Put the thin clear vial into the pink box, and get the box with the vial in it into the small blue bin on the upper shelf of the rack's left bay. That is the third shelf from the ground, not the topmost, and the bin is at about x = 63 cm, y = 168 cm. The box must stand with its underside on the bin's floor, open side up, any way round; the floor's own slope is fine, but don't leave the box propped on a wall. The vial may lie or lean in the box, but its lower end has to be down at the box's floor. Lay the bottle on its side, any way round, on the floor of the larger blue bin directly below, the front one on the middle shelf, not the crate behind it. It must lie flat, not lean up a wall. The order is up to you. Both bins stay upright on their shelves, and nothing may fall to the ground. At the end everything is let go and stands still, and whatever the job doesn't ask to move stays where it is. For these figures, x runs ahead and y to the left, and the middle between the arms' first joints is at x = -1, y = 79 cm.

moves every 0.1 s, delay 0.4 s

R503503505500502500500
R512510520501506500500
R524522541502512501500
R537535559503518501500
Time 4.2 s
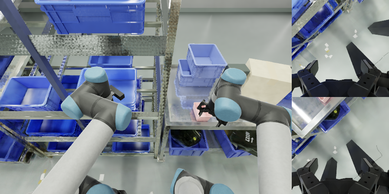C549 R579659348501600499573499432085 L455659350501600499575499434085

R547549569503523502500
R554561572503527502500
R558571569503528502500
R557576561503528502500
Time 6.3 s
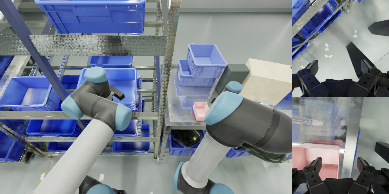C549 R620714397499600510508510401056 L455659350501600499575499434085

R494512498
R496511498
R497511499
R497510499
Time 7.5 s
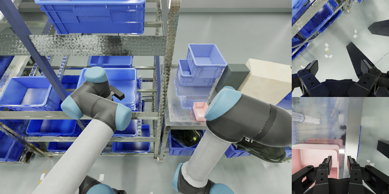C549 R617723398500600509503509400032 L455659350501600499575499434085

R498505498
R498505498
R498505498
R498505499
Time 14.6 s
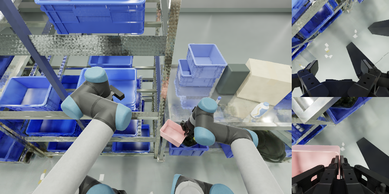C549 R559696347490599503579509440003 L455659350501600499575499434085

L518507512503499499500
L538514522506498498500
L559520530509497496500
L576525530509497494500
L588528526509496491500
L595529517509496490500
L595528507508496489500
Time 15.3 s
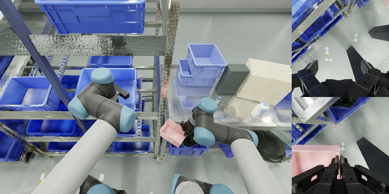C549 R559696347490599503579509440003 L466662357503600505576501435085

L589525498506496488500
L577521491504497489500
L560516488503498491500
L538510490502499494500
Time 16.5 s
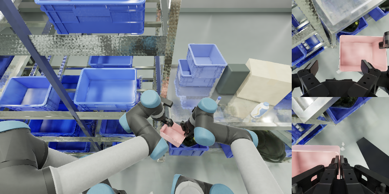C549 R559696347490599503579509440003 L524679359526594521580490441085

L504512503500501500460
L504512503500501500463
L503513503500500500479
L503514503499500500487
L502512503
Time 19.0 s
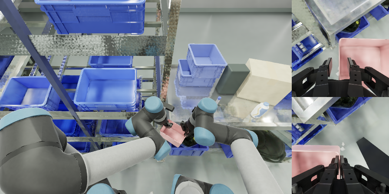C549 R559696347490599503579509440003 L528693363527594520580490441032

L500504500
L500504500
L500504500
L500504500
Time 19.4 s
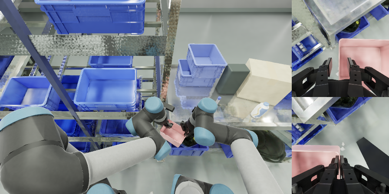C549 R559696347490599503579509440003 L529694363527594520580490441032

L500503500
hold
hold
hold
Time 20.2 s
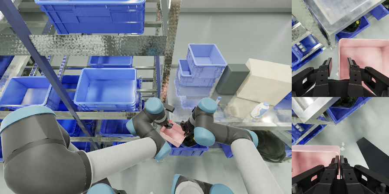C549 R559696347490599503579509440003 L529695363527594520580490441032

hold
hold
hold
hold
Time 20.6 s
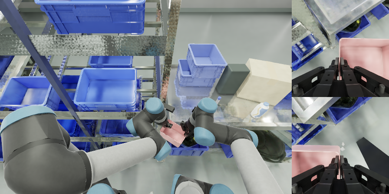C549 R559696347490599503579509440003 L529696363526594520580490441003

R500500500500500500540
R500499500500500500540
R500499500500500500540
R500498500500500500530
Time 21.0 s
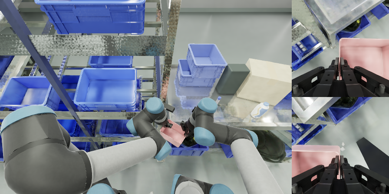C549 R559696347490599503579509440003 L529696363526595520580491441003

R501492501501500500519
R501487501501500500508
R502484501
R502484501
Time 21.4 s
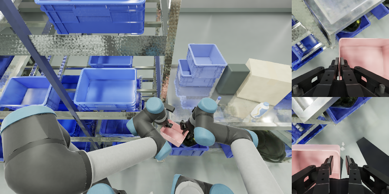C549 R559696347490599503579509440037 L529695363526594520580490441003

R502483501
R502483501
R502483501
R503483501
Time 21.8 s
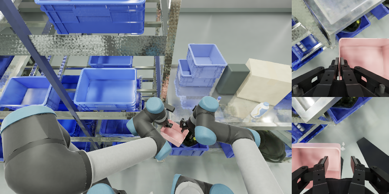C549 R559691347490599503579510440045 L529695363526594520580490441003

R503483501
R502489502
R502495502
R501498502
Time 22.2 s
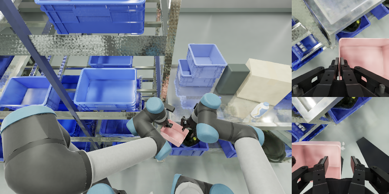C549 R559686347490599503580510440045 L529695363526594520580490441003

R502498501
R501498501
R501499501
hold
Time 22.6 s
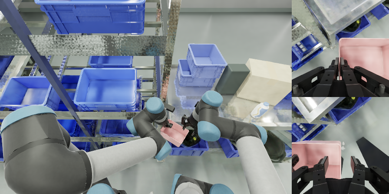C549 R560683347490599504579510440045 L529695363526595520580490441003

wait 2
R505499506500501499500
R517497522501503496500
R535494546503507491500
R554493569505512486500
R569494587507516483500
R580499597508519481500
R587504602510520480500
R589511601511521480500
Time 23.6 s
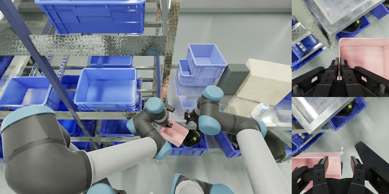C549 R570682361500600507576505435045 L529695363526595520580490441003

R587516594512521481500
R579522581511520483500
R568523565510517486500
R552520547508513489500
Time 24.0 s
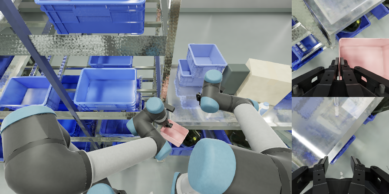C549 R601682396527595515558497418045 L529695363526595520580490441003

R533514528506509493500
R515507512503504497500
R504503503
hold
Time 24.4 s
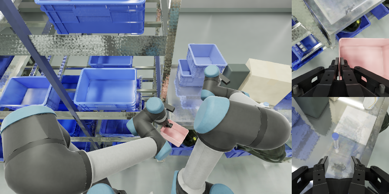C549 R626690422548586519538499407045 L529695363526595520580490441003

hold
hold
R503506501
R505511503
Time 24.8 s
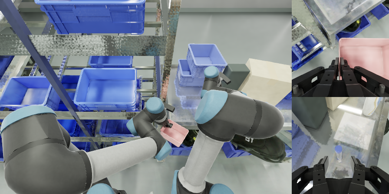C549 R630691425551584519535500406045 L529695363526595520580490441003

R506513503
R506513503
R506514503
R505514503
R505514503
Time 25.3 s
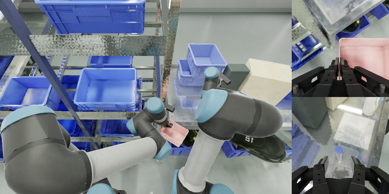C549 R631694426551584519534500406045 L529695363526595520580490441003

R506513503
R506513503
R505512503
R505511502
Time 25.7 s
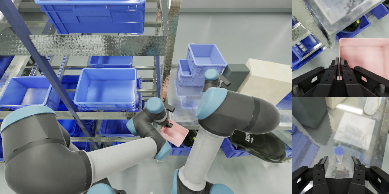C549 R633699427551584519534500406045 L529695363526595520580490441003

R505510502
R505509502
R504508502
R504508502
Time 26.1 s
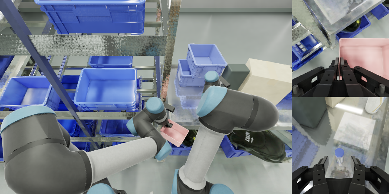C549 R635703428551584519534500406045 L529695363526595520580490441003

R504507502
R504506502
R503505501
R503505501
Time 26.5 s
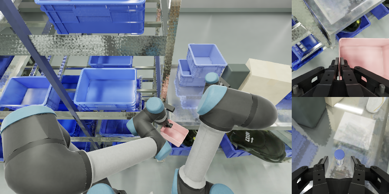C549 R637706428551584519534500406045 L529695363526595520580490441003

R502504501
R502504501
R502504501
R502504501
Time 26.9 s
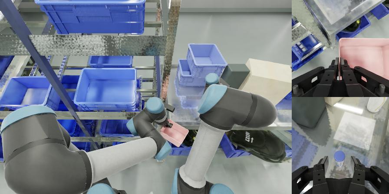C549 R638708429551584519534500406045 L529695363526595520580490441003

R502503501
R502503501
R502503501
R502503501
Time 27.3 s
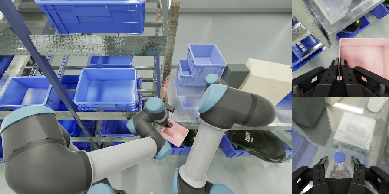C549 R638709429551584519534500406045 L529695363526595520580490441003

R502502501
R502502501
R502503501
R501503501
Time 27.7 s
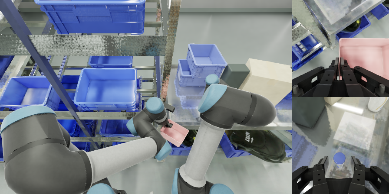C549 R639710429551584519534500406045 L529695363526595520580490441003

R502503501
R502502501
R502502501
hold
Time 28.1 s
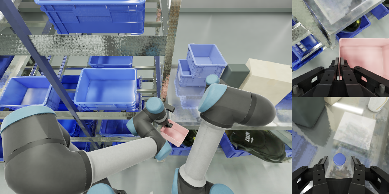C549 R640711429551584519534500406045 L529695363526595520580490441003

hold
hold
hold
hold
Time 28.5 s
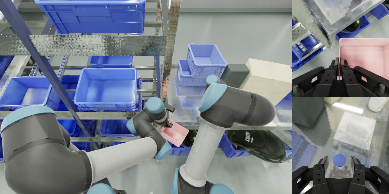C549 R640711430551584519534500406045 L529695363526595520580490441003

R500501500500500500460
R500500500500500500460
R500500500500500500460
R500500499500500500469
R500500499500500500479
R500500499499500500479
R499500500499500500479
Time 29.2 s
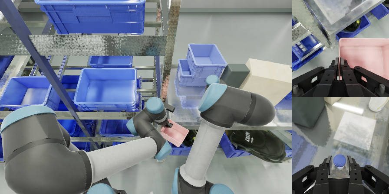C549 R640712430551584519534500406021 L529695363526595520580490441003

R499500500
R499494500
R500488500
R500488500
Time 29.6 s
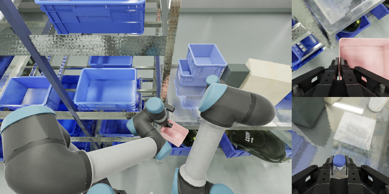C549 R640712429551584518534500406021 L529695363526595520580490441003

R500486501
R500485501
R500485501
R500485501
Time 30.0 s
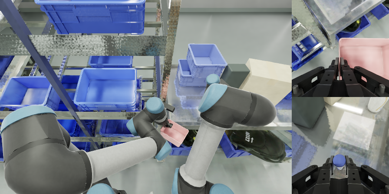C549 R640709429551584518534499406021 L529695363526595520580490441003

R500483501
R500484501
R500491501
R500496501
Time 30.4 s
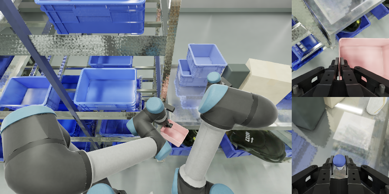C549 R640706429551584518534499406021 L529695363526595520580490441003

R500497501
R500497501
R500497501
R500497501
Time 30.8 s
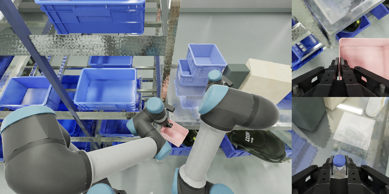C549 R640702429551584518534499406021 L529695363526595520580490441003

hold
hold
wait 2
R499498498501501501490
R499491491501502503490
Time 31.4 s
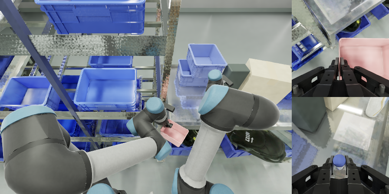C549 R640702429551584518534500406021 L529695363526595520580490441003

R498482479501504506490
R496472466500506510490
R492466454501509513490
R487460443501511516490
R480458433502514518490
R471458424502516521490
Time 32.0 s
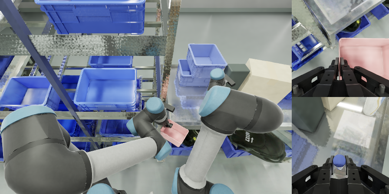C549 R639696424547587518531503405021 L529695363526595520580490441003

R462460417502518522490
R452462413502519523490
R444467413502520523490
R436473415502521524490
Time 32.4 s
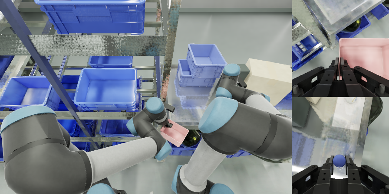C549 R632680402529595514514510401021 L529695363526595520580490441003

R431479419502521524490
R428486427502521523490
R428492436502521522490
R430497445501520520490
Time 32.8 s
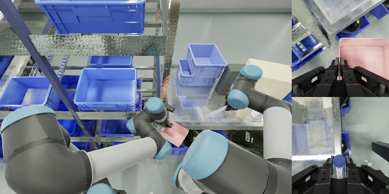C549 R612667371504599513486513402021 L529695363526595520580490441003

R436500455501518519490
R444503465501516516490
R455505474501514514490
R467505482500510510490
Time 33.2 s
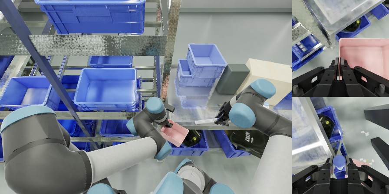C549 R586662347481596518458508410021 L529695363526595520580490441003

R480504490499506507490
R491503496499503503490
R498503499
R500503500
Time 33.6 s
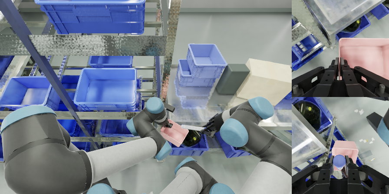C549 R568662336468592524442501418021 L529695363526595520580490441003

R500503500
R500503500
R500503500
hold
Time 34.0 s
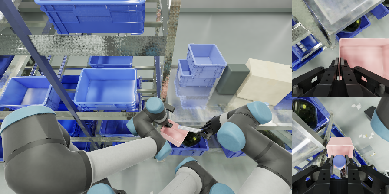C549 R566662335467591525440500420021 L529695363526595520580490441003

hold
hold
hold
R497505502
R495510504
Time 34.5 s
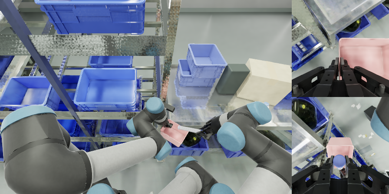C549 R566663335466591524440499420021 L529695363526595520580490441003

R493513504
R494513504
R493513504
R493513504
R493513504
R493513504
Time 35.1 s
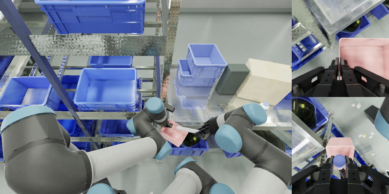C549 R564667337466591524440499420021 L529695363526595520580490441003

R493513504
R493513504
R493514505
R493513504
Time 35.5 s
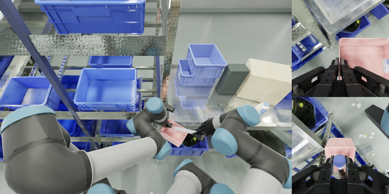C549 R562672338466591524440499420021 L529695363526595520580490441003

R493513504
R493513504
R493513505
R493511504
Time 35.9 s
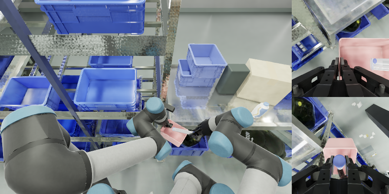C549 R560677340466591524440499420021 L529695363526595520580490441003

R493510504
R493510503
R494509503
R494508503
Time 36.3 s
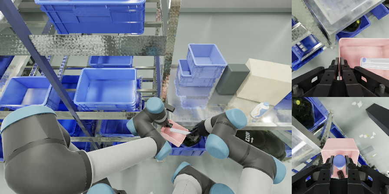C549 R558681342466591524440499420021 L529695363526595520580490441003

R495507503
R495506503
R496505502
R495505502
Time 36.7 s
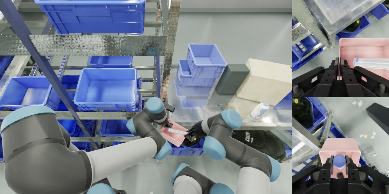C549 R556684343466591524440499420021 L529695363526595520580490441003

R496505502
R497504502
R497503501
R497503501
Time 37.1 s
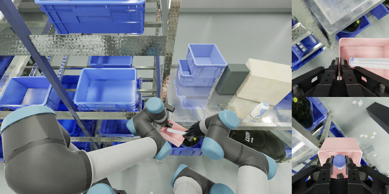C549 R554686344466591524440499420021 L529695363526595520580490441003

R497503501
R498503501
R498503501
R498503501
